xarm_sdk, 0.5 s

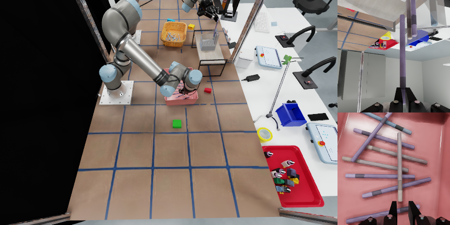R 550 -427 69, -7 33 -94, 97 23 0, 17. L 779 5 382, 49 -80 -34, 85 52 0, 7. Camera 420 -1111 979, 0 49 -87, 100 -1 -1
right.set_servo_cartesian([549.7, -427.3, 69.4, 179.8, -19.8, 103.1])
right.set_gripper_position(169)
left.set_servo_cartesian([778.8, 5.1, 382.2, 179.8, 69.9, 121.2])
left.set_gripper_position(69)

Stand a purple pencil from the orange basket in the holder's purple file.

right.set_servo_cartesian([546.2, -413.7, 34.0, 179.9, -19.9, 103.2])
right.set_gripper_position(174)
left.set_servo_cartesian([788.7, 6.8, 325.9, 180.3, 70.0, 121.7])
left.set_gripper_position(0)
